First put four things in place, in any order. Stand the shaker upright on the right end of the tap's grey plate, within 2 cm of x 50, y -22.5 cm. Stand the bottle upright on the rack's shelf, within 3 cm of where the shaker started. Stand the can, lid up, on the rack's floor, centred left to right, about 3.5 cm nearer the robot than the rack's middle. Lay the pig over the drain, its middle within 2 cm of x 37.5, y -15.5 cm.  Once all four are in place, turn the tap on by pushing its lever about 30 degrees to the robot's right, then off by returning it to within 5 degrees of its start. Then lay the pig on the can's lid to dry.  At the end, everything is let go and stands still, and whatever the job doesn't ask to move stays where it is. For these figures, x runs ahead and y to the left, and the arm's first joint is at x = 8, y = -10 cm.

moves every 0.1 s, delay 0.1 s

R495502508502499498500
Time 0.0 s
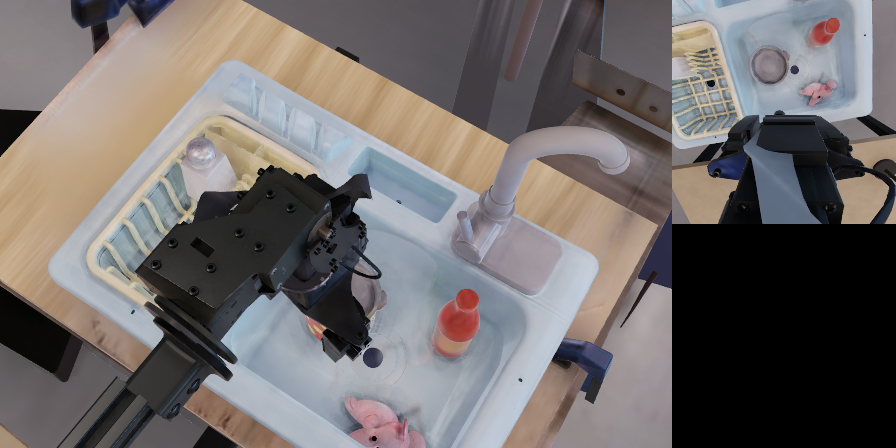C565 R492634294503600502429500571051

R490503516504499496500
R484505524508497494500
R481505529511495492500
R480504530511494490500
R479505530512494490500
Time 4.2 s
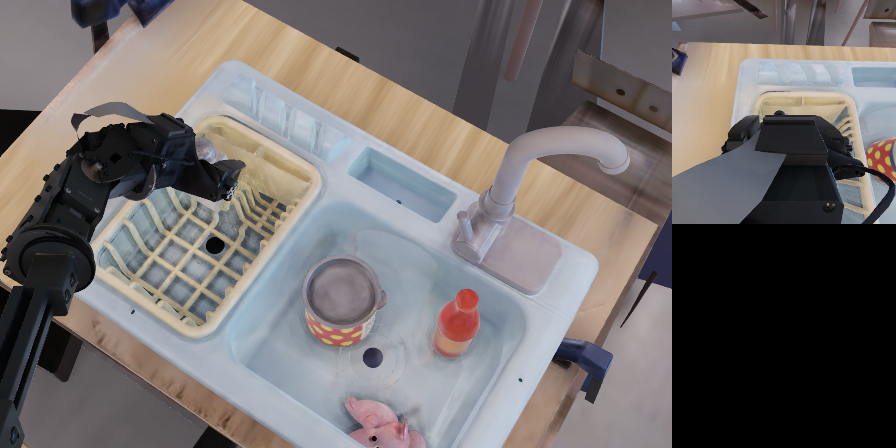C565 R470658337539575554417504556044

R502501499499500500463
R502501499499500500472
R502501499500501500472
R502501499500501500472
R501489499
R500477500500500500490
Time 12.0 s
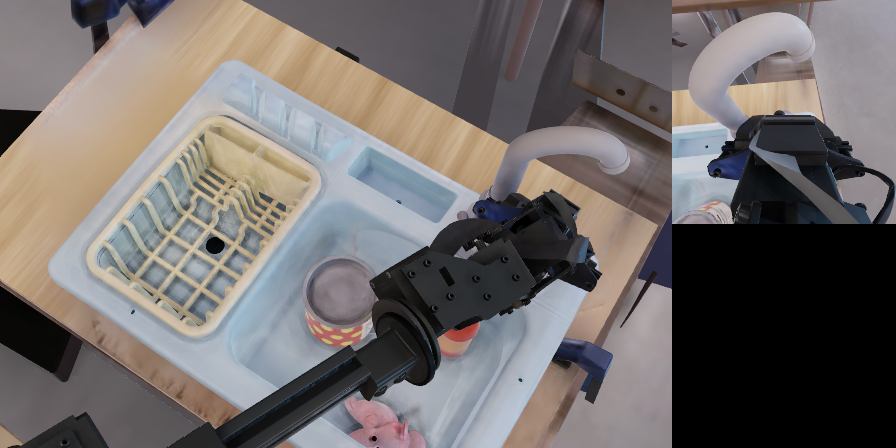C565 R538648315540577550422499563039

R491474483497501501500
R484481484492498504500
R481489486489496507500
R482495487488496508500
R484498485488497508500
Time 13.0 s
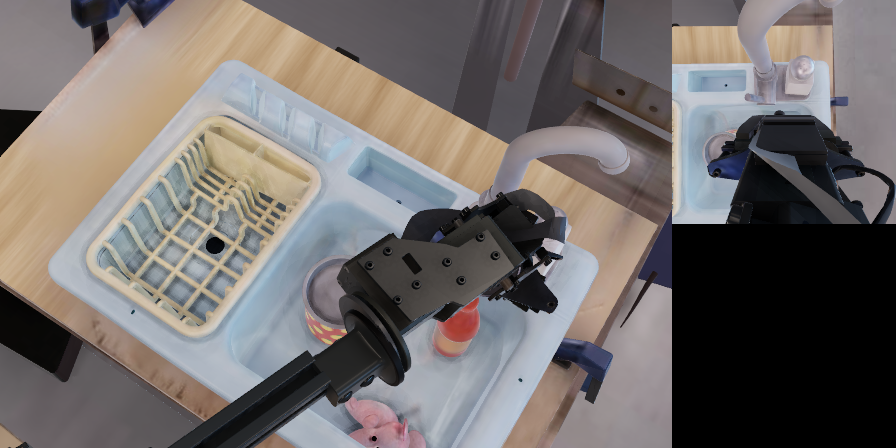C565 R525643304519593530417499556039

R496503496
R498504498
R498505499
R498505500501500499500
R499505500
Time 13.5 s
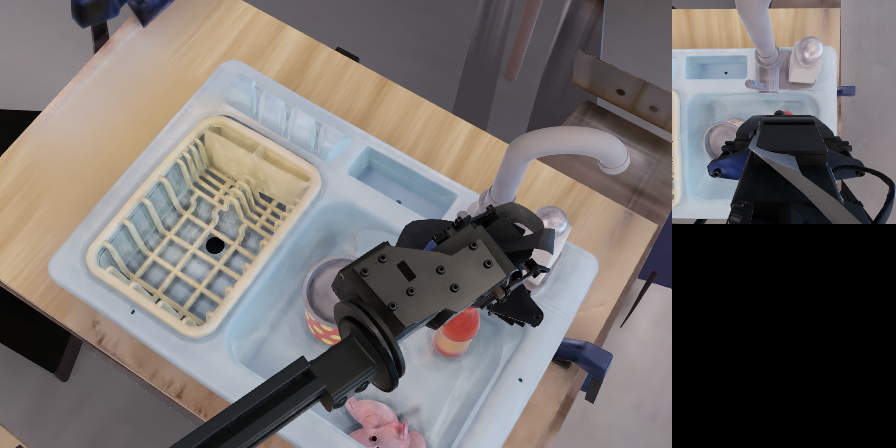C565 R523646303516595527416498555039

hold
hold
hold
R500498500
R500498500
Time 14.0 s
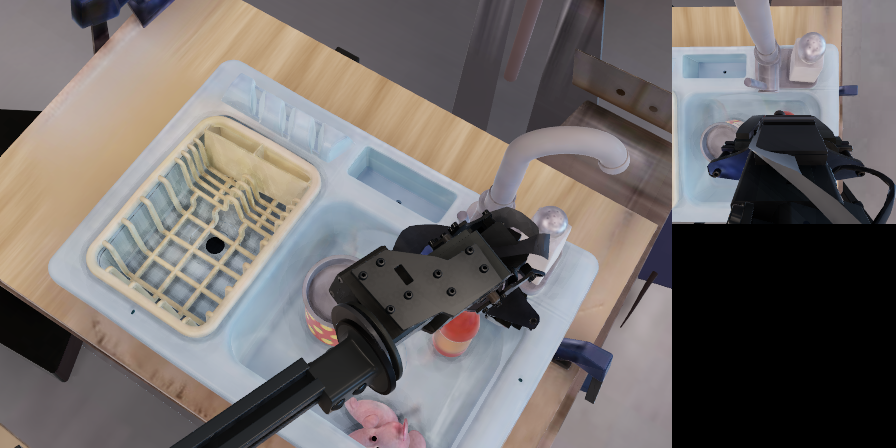C565 R522648303516595527416499555039

R500499499
R500499500
hold
hold
R501509500
R502518500
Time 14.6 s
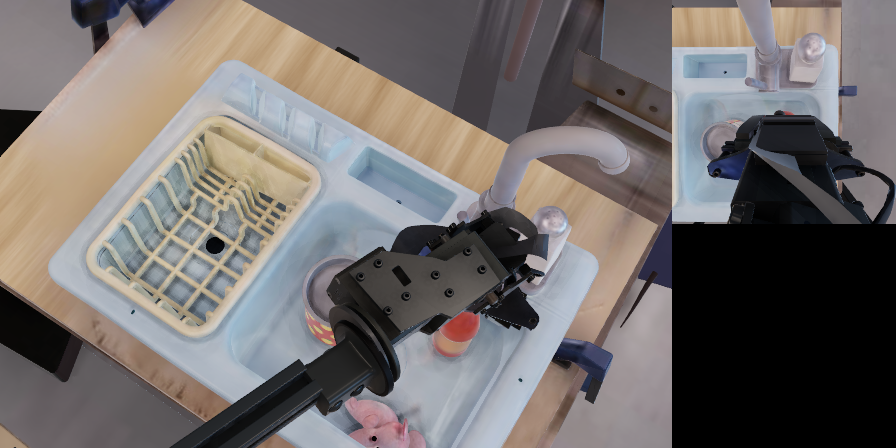C565 R522648303517595528416499555039

R501521498
R501518498500501501500
R501514499
R501512499
R501508499499501502461
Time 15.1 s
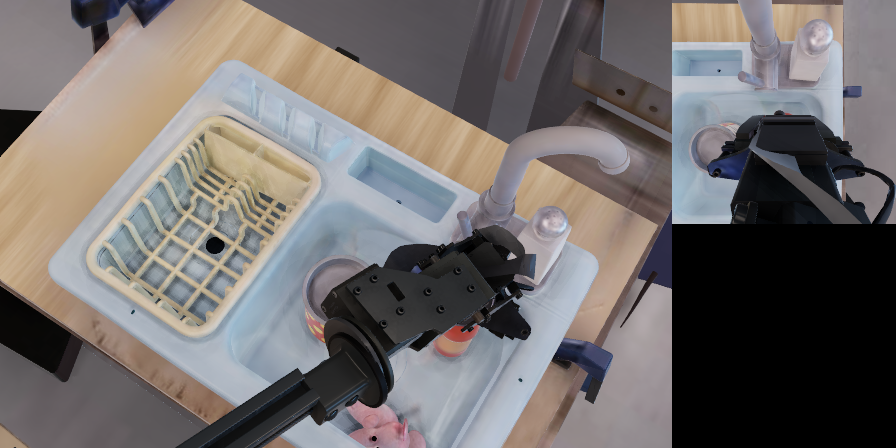C565 R522653303519594529416500555039

R501506499499501502461
R501505499499501502476
R501504498499501502485
R501504499499500501485
R501505499499501501485
R500495498
R500486497
R501480499
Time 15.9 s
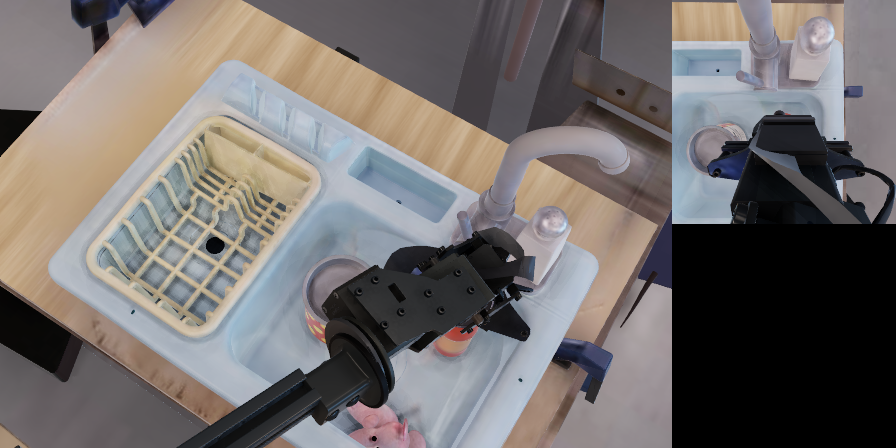C565 R522653303519594529416500554016

R501475500
R500477499
R500481499
R500488499
R500493499
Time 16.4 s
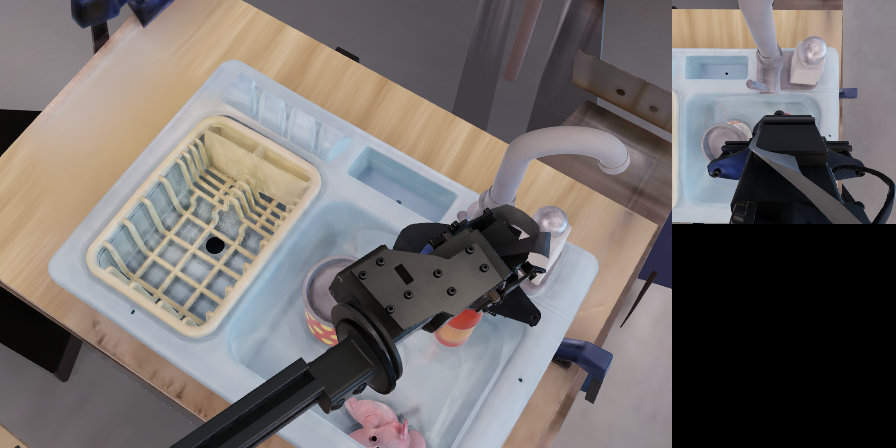C565 R522647303516595528416499554016

R500494499
R500494499
R500495498
R500495498
R500496499
R500498500
R500499499
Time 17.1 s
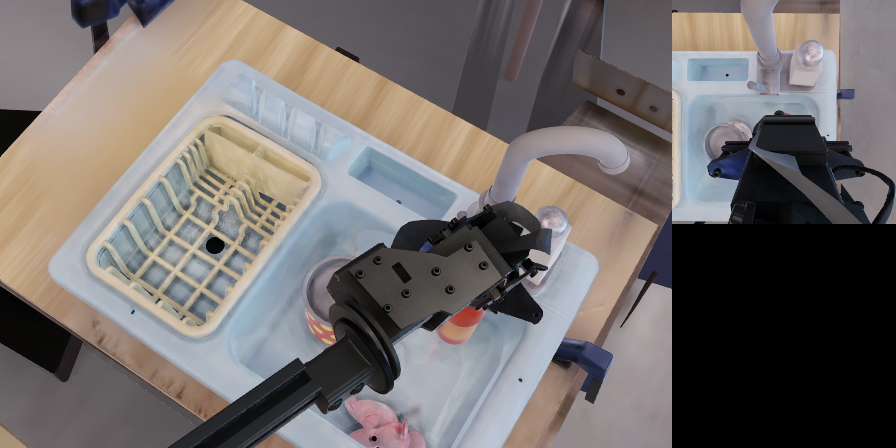C565 R523645303518594529416499554016

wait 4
R499490501
R498482502
R489479508501499498490
R480481512
R472489518502497499490
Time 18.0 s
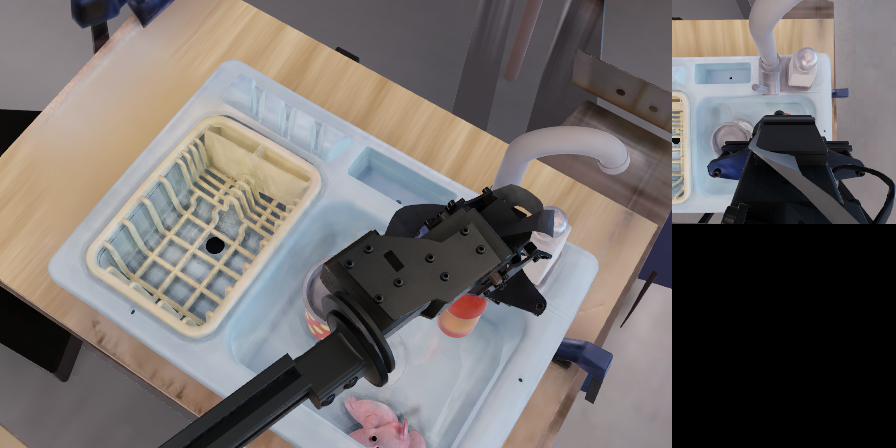C565 R521639304519594528417500556016

R468495522502497499490
R468498521502497499490
R467500520501496499490
R466499520501497499490
R466498521501497499490
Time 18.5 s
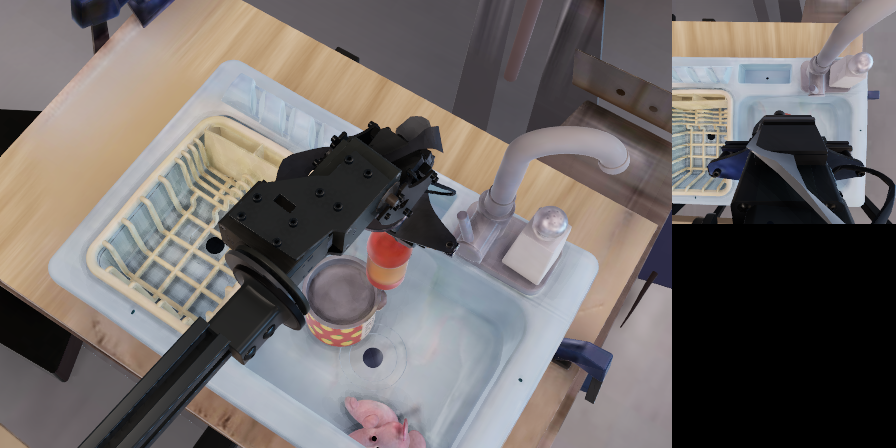C565 R506636313518594529416500554016

R466501521501496499490
R467502522500496499490
R466502521500496500490
R466503519499496500490
R466501520500497500490
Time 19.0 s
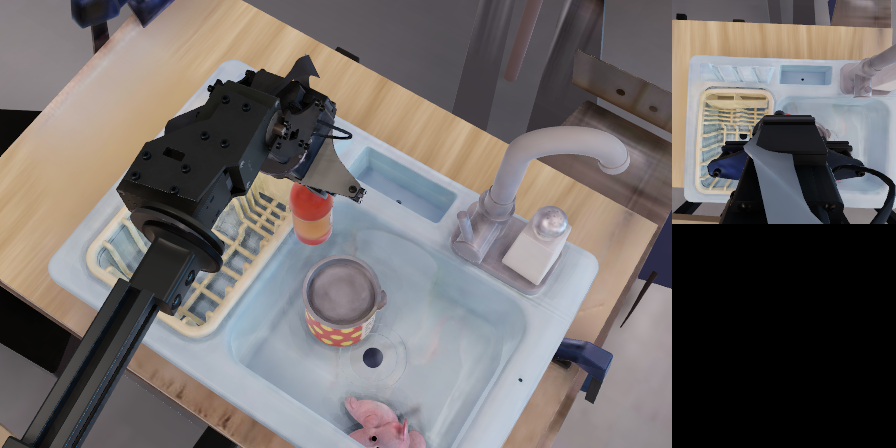C565 R491636322519593530415501552016

R466500521500497499490
R466503521499496499490
R465504521499496500490
R467508521500497500490
R469511520501497500490
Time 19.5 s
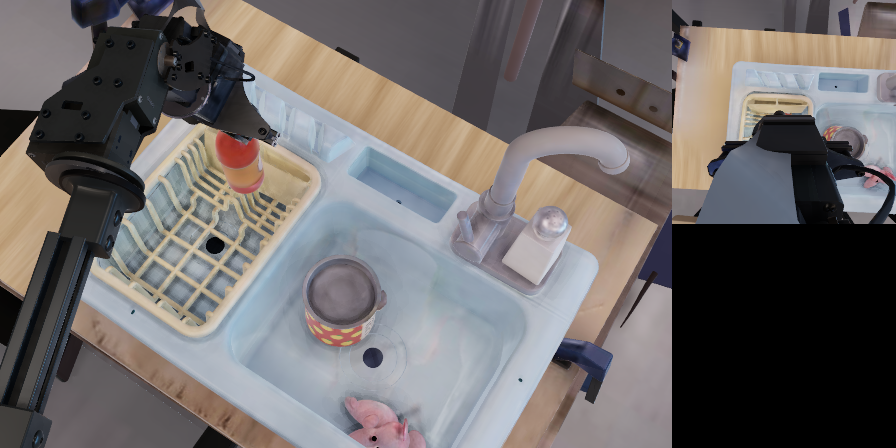C565 R478634331520592533414501550016

R480509514
R490516507
R496522503
R496523502
R497519502499498499490
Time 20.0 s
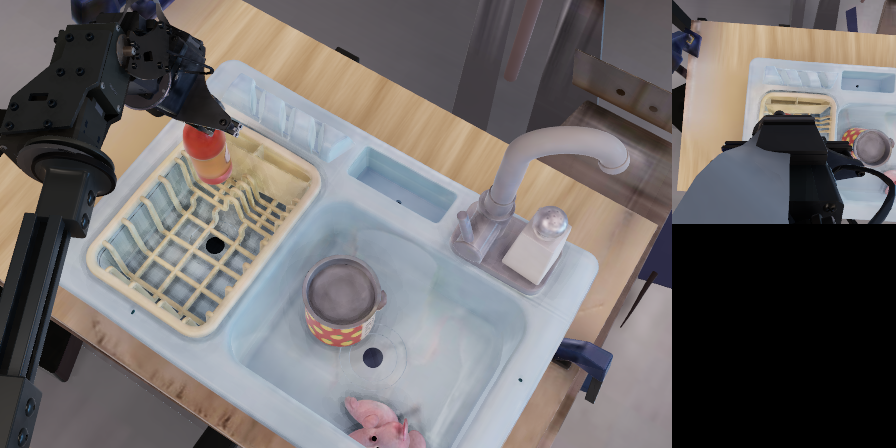C565 R470639336520592533413501549015

R497514502
R497513502
R498513502
R498513502
R498513502
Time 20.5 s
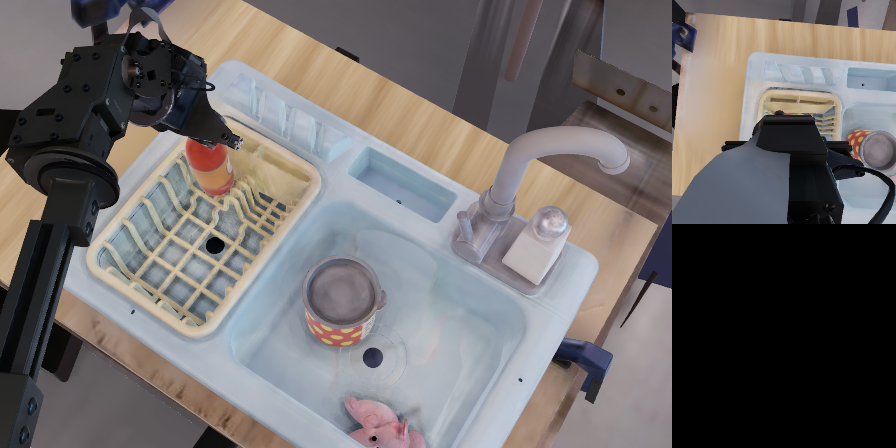C565 R470644336520592534412502548015

R499513502
R499513501
R498510501
R498507502
R499506502
